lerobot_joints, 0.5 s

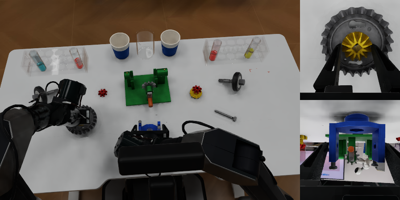R joints 68 126 -74 14 -48 -121, 275 7 47, 76 -4 -65, 5 100 0, 85. L joints -19 104 -55 20 6 -18, 321 245 53, 34 0 -94, 0 -100 -1, 45. Camera -31 16 819, 47 -2 -88, -7 -100 -1
{"right_j1.pos": 67.6, "right_j2.pos": 125.6, "right_j3.pos": -74.1, "right_j4.pos": 14.2, "right_j5.pos": -48.1, "right_j6.pos": -121.0, "right_grip.pos": 90, "left_j1.pos": -19.1, "left_j2.pos": 103.8, "left_j3.pos": -55.5, "left_j4.pos": 20.2, "left_j5.pos": 6.1, "left_j6.pos": -17.7, "left_grip.pos": 47}

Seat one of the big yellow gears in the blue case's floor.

{"right_j1.pos": 70.6, "right_j2.pos": 123.4, "right_j3.pos": -75.2, "right_j4.pos": 20.4, "right_j5.pos": -49.5, "right_j6.pos": -116.8, "right_grip.pos": 92, "left_j1.pos": -19.0, "left_j2.pos": 102.9, "left_j3.pos": -58.0, "left_j4.pos": 23.5, "left_j5.pos": 6.0, "left_j6.pos": -17.6, "left_grip.pos": 0}
